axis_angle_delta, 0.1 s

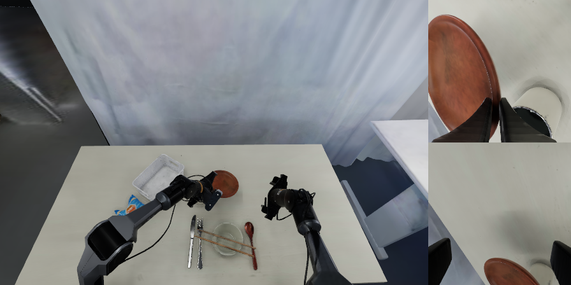R 317 -280 202, 51 8 -85, -80 42 -44, 86. L 371 -53 144, 35 -42 -84, -58 61 -55, 5. Camera -68 -34 955, 66 -4 -75, -3 -100 3

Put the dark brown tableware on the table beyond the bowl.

right position: 0.0 0.0 0.0
left position: -0.3 -2.9 -2.4; rotation: -0.02 -0.75 -0.66 2.1; gripper: 0.0
